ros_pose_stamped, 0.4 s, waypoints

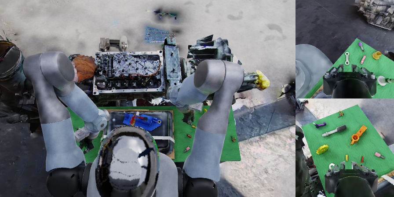R 337 -274 535, -14 -34 -93, -93 38 1, 22. L 148 296 532, -34 35 -87, 73 68 -1, 27. Camera -28 -38 1726, 38 1 -92, 6 -100 1
right_pose: {position: {x: 0.3374, y: -0.2745, z: 0.5348}, orientation: {x: 0.549, y: -0.814, z: 0.103, w: 0.158}}
right_gripper: {position: 0.0219}
left_pose: {position: {x: 0.1481, y: 0.2965, z: 0.5321}, orientation: {x: -0.386, y: -0.887, z: -0.098, w: 0.235}}
left_gripper: {position: 0.0271}

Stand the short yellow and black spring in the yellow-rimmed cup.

right_pose: {position: {x: 0.3338, y: -0.2910, z: 0.4930}, orientation: {x: 0.554, y: -0.810, z: 0.112, w: 0.157}}
right_gripper: {position: 0.0225}
left_pose: {position: {x: 0.1383, y: 0.3090, z: 0.4909}, orientation: {x: -0.378, y: -0.888, z: -0.103, w: 0.241}}
left_gripper: {position: 0.0273}
